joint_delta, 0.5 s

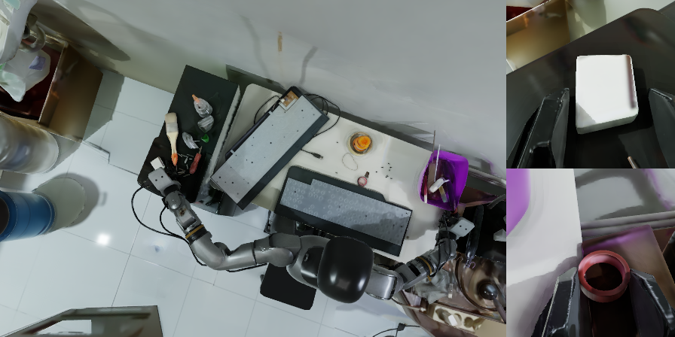R joints -12 -35 -32 41 13 8 34, 308 -421 14, 87 -15 -47, -17 -99 0, 28. L joints 52 65 62 24 -79 27 -4, 87 587 146, 52 71 -47, 81 -59 0, 45. Camera 75 248 1243, 10 5 -99, 35 -94 -1

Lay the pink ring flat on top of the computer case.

R657483441175593737542472 L566373605265474496497501
